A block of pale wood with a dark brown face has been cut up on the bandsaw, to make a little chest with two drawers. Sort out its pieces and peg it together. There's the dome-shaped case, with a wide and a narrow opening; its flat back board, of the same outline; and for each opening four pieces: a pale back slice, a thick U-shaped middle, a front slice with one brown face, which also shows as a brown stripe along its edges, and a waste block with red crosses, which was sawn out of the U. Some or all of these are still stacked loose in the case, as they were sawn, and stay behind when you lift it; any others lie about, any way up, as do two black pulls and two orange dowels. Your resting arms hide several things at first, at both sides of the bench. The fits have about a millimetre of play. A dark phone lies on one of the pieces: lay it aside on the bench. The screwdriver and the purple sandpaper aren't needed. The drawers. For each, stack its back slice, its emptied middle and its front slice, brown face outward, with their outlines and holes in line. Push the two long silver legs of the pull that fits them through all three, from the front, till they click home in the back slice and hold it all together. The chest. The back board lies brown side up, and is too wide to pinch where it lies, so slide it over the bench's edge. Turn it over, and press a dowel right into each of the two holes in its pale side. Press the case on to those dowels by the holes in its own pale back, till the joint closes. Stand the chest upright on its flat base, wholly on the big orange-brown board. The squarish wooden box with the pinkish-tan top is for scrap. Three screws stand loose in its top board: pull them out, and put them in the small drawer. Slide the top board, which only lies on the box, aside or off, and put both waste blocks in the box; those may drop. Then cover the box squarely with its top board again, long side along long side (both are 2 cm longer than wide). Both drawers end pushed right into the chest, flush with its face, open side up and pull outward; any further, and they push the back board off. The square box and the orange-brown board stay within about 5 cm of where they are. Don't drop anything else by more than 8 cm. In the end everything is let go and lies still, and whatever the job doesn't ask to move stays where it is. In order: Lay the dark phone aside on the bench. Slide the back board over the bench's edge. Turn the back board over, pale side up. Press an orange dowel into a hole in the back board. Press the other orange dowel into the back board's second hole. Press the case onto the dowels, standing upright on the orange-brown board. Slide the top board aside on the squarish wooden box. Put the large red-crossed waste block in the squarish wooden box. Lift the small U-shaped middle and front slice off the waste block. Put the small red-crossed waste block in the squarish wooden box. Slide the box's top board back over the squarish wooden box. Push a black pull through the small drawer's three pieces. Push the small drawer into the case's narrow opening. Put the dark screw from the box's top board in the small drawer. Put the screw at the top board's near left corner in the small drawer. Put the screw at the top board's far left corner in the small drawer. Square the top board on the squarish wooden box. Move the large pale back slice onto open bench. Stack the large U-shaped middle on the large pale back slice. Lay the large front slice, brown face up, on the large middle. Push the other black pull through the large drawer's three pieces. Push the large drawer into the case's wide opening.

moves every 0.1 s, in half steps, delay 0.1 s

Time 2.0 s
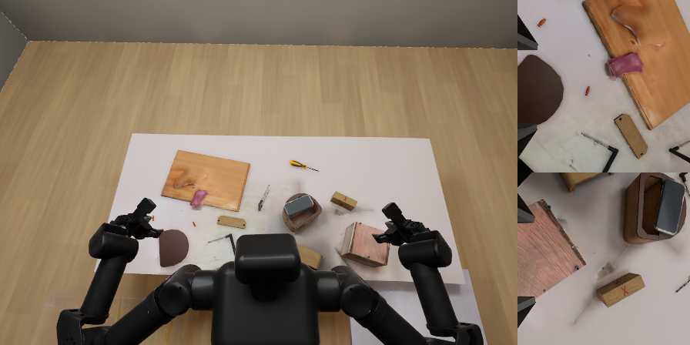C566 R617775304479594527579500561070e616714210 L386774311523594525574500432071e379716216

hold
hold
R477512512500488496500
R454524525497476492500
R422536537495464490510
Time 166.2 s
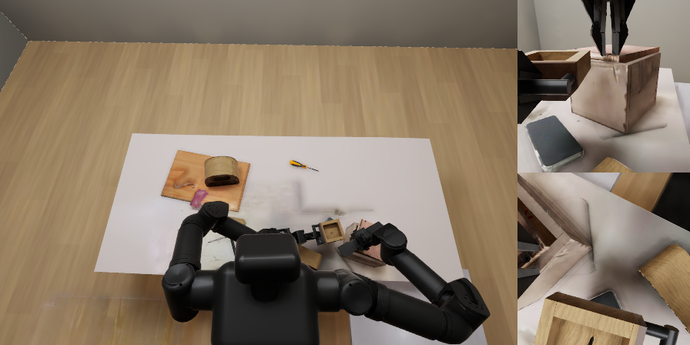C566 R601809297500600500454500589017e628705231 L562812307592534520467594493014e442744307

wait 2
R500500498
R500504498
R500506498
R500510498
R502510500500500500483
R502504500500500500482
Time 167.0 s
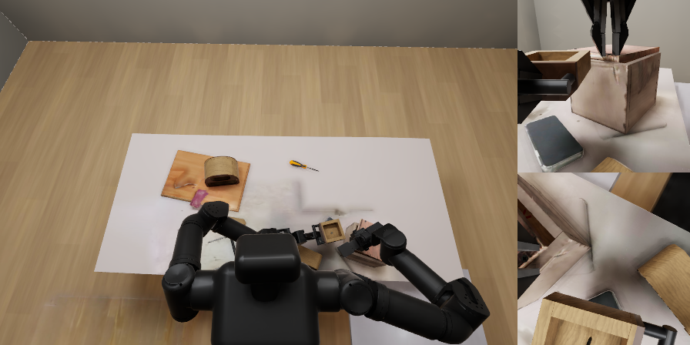C566 R601809297500600500454500589014e628705231 L562812307592534520467594493014e442744307

R502498498500500500490
R502498498500500500494
R502500500500500500494
R500500500500500500494
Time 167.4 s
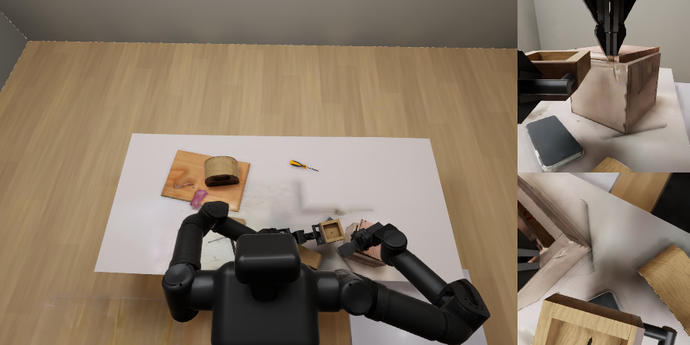C566 R601809297500600499454500589006e627705231 L562812307592534520467594493014e442744307

hold
R502504500
R502506500
R502510500
R500500500
hold
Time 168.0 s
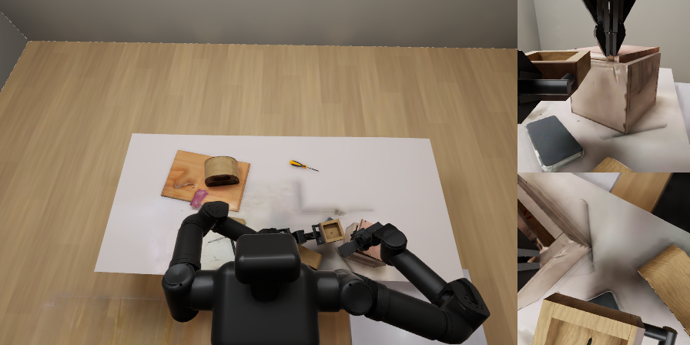C566 R601809297500600499453500588006e628705231 L562812307592534520467594493014e442744307

R500504500
R500504500
hold
hold
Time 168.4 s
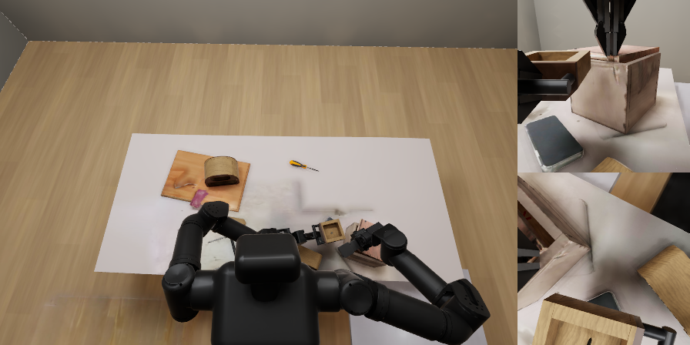C566 R601809297500600499454500589006e627705231 L562812307592534520467594493014e442744307

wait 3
R500496502
R500492500
R500488500
R498484500
R498482500
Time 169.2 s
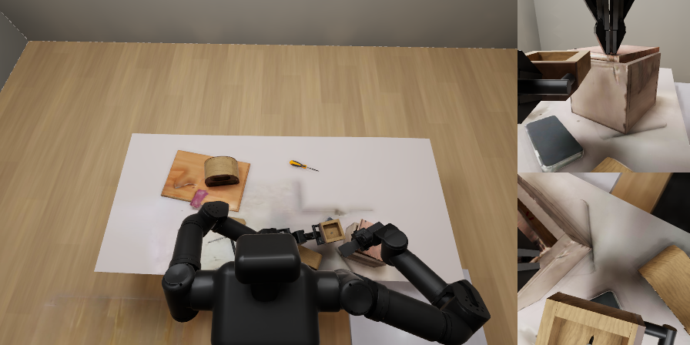C566 R601807297500600499454500589006e627705230 L562812307592534520467594493014e442744307

R498480500
R498478498
R498476498
R498486498
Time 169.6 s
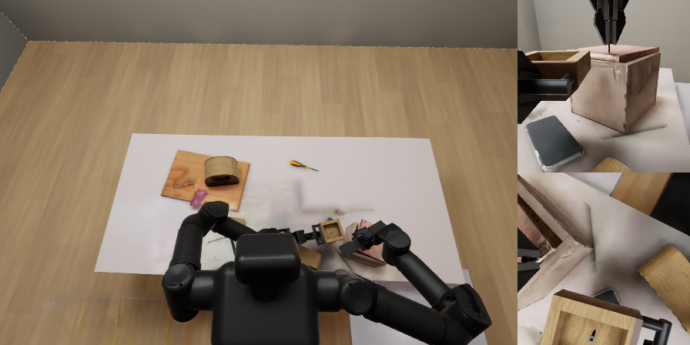C566 R601804297500600499454500589006e627705228 L562812307592534520467594493014e442744307

R498494500
hold
hold
R500484498
R500468498
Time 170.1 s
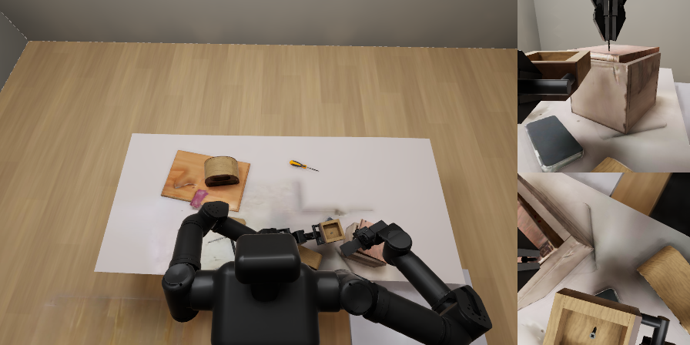C566 R601802297500600499454500589006e626706227 L562812307592534520467594493014e442744307

R479454511
R460444525
R433468545
R416494556
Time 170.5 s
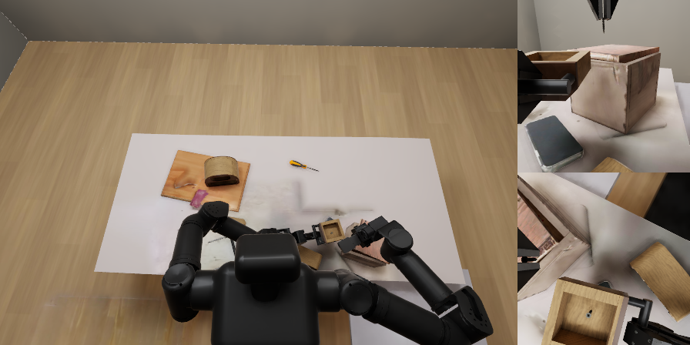C566 R596794300500600499455501589006e626705229 L562812307592534520467594493014e442744307

R407512550
R413520546
R444540528
R473558512
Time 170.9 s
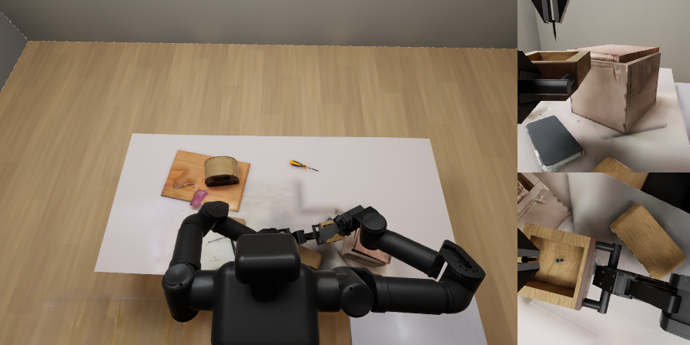C566 R578796311499600500455499589006e630699255 L562812307592534520467594493014e442744307

R494562496
R501554492
R504530494
R502510498
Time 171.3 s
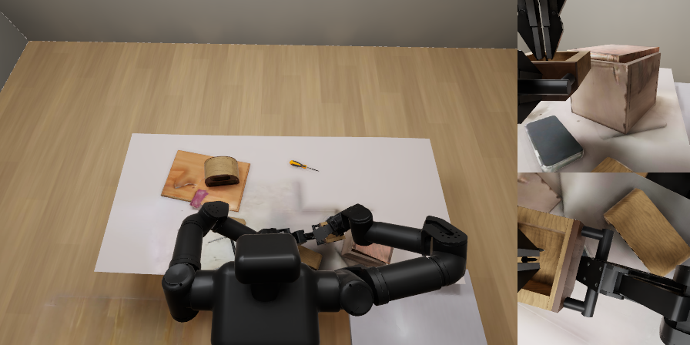C566 R576807311499600500454500589006e627695271 L562812307592534520467594493014e442744307

hold
hold
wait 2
R500500500500500500514
R500500500500500500511
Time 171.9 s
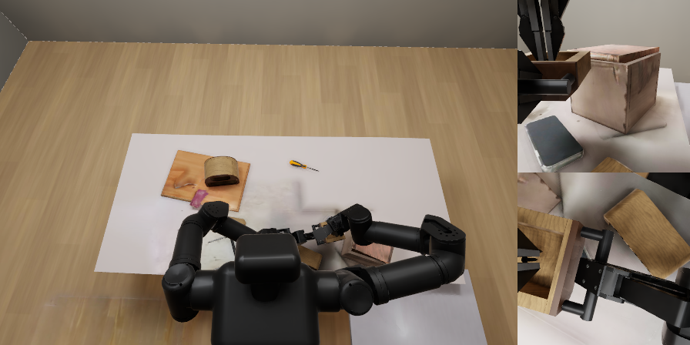C566 R576808311500600499454500589007e627696272 L562812307592534520467594493014e442744307

R500500500500500500508
hold
hold
hold
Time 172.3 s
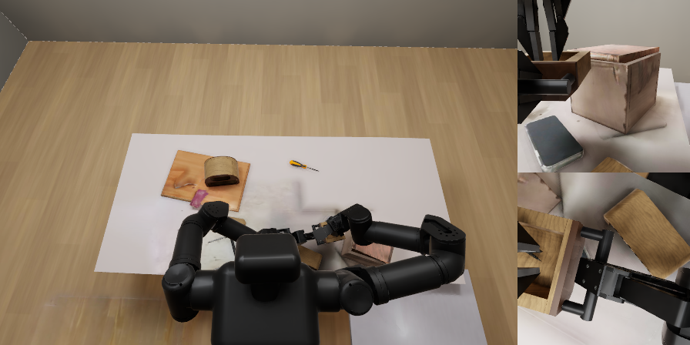C566 R576808311500600499454500589016e627695272 L562812307592534520467594493014e442744307

R500484500
R500470500
R498458500
R498452500
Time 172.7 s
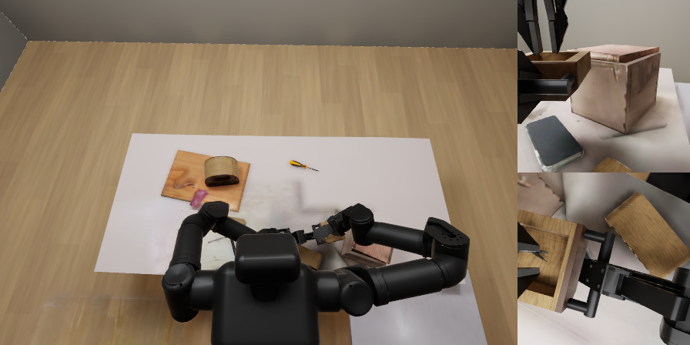C566 R577804311500600499454501589016e628696268 L562812307592534520467594493014e442744307

R533474512
R568496522
R602508529
R608510531
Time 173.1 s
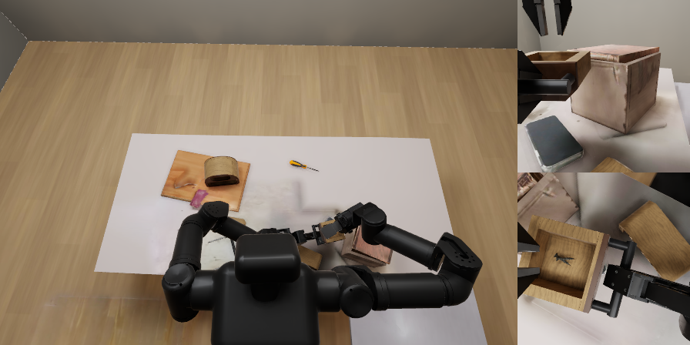C566 R585800313499600499452501588016e630698257 L562812307592534520467594493014e442744307

R613508537
R611508535
R602508533
R596508528
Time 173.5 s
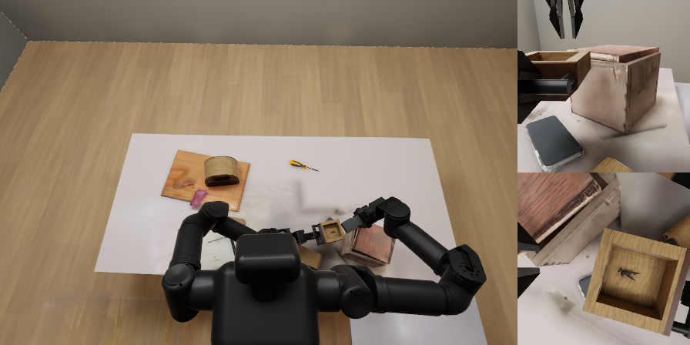C566 R607802320499600499453500588016e630700253 L562812307592534520467594493014e442744307

R559522518
R526538506
R506530494
R503512492
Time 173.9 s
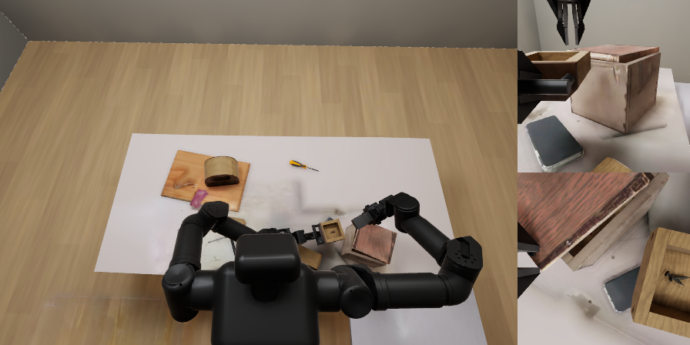C566 R617807324499600500454499589016e630697258 L562812307592534520467594493014e442744307

R500502496
R500502496
R500502496
R500502496
R500502496
R500502496
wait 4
R502502498
R504504496
R504504498
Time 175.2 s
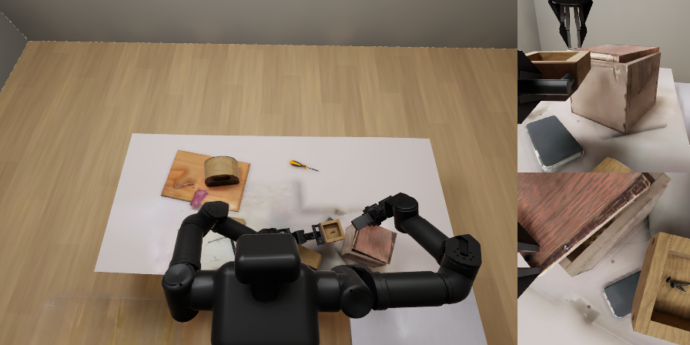C566 R617808323500600499454500589016e630697259 L562812307592534520467594493014e442744307

R504504500
R502504500
hold
R500504500
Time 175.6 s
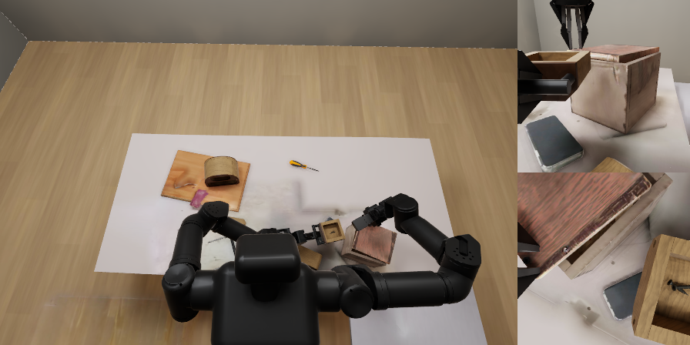C566 R618808322500600499454500589016e630697260 L562812307592534520467594493014e442744307

R500504502
hold
R502504502
hold
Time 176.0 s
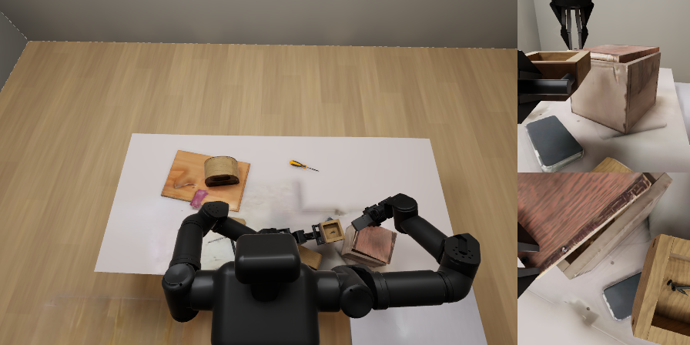C566 R618809322500600499453500589016e630697260 L562812307592534520467594493014e442744307

R500500500
hold
R500498500
R500496500
